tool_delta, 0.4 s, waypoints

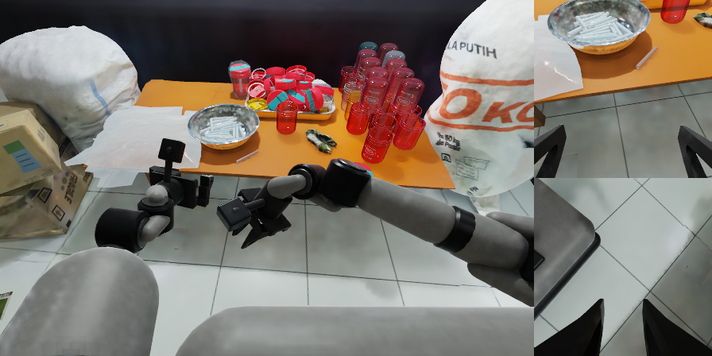R -51 465 283, -55 81 -22, -59 -18 78, 30. L -178 454 445, 23 43 87, 97 1 -26, 89. Base. Camera 580, 0 72 70, 100 0 0

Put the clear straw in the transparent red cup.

R500500500500500500499 L500500500500500500500 B519498500
